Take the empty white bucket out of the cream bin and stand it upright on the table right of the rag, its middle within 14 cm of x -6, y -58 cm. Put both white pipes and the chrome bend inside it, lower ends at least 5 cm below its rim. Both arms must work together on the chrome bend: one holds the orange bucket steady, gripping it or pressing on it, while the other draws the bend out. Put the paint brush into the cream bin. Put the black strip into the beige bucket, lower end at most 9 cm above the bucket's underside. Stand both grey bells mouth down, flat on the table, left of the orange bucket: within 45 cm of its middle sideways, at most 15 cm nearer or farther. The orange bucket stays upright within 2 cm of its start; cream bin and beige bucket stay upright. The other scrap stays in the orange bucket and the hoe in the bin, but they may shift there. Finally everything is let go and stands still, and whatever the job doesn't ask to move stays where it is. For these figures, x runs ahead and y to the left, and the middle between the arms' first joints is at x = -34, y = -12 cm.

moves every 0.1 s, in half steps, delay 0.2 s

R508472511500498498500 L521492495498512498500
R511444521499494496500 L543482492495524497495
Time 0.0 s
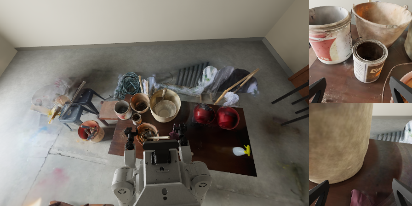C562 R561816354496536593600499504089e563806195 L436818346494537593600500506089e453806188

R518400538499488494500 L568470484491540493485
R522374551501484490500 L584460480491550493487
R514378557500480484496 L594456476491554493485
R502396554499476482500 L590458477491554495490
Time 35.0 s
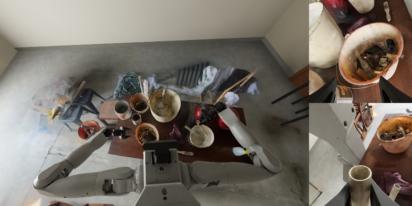C562 R587752330426549454470536588025e665716254 L441789323584552514490540409060e345713231

R503634538492508489490
R501636536493508491490
R501634536493508491490
R503622534495506493490e477564540
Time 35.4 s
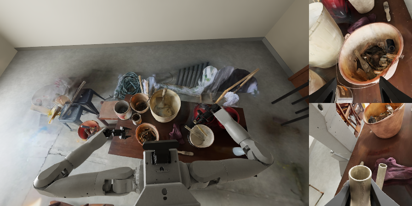C562 R589777339426553458481543588025e663723262 L441789323584552514490540409060e345713231

R500612528495504493490e477566536
R497600519495504497490e480560527
R506610511495504495490e479554525
R502596498493502497490e484542518
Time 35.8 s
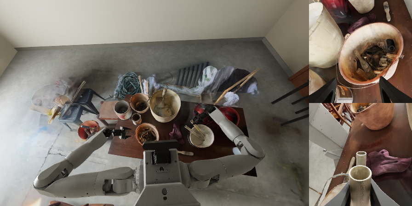C562 R589794346427556460486545588025e660731269 L441789323584552514490540409060e345713231

R495568491
R493526497
R497506507
R501506504
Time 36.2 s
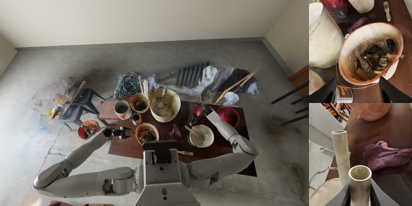C562 R589810346428555458488549586025e657737272 L441789323584552514490540409060e345713231

R501506504
R500506502
R500504502
R500504502
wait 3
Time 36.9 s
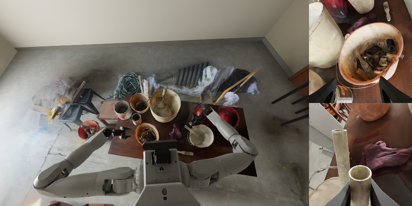C562 R590810346428556459488548587025e657738272 L441789323584552514490540409060e345713231

hold
R498500500500500500524
R498500500500500500524
R498500500500500500522
R501496494498498500505
R503498495
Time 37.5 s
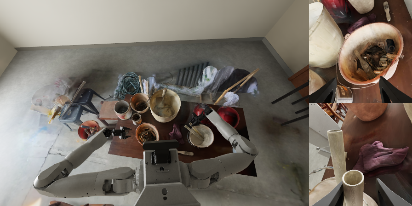C562 R589810348427557461489547588045e657738273 L441789323584552514490540409060e345713231

R504498497
hold
R518484510
R533468521
